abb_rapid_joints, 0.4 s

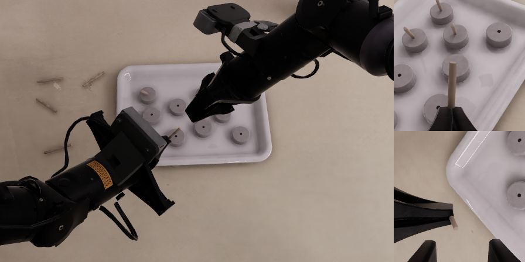R joints 26 114 -78 47 63 -42, 299 -11 146, -17 62 -76, 63 -53 -57, 29. L joints -52 93 -26 -19 -29 26, 264 47 89, 63 -52 -57, -72 -66 -20, 2. Camera 6 -1 696, 42 -1 -91, 4 -100 3
T_ROB_R: MoveAbsJ [25.6,114.4,-78.0,46.8,63.1,-41.9], vmax, fine, tool0;
T_ROB_R: g_MoveTo 28.7;
T_ROB_L: MoveAbsJ [-52.2,93.4,-25.9,-19.1,-29.0,26.0], vmax, fine, tool0;
T_ROB_L: g_MoveTo 2.5;

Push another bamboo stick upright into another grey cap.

T_ROB_R: MoveAbsJ [27.9,116.9,-78.2,50.3,63.9,-44.5], vmax, fine, tool0;
T_ROB_R: g_MoveTo 29.7;
T_ROB_L: MoveAbsJ [-54.0,90.8,-23.7,-21.3,-33.8,29.5], vmax, fine, tool0;
T_ROB_L: g_MoveTo 0.0;
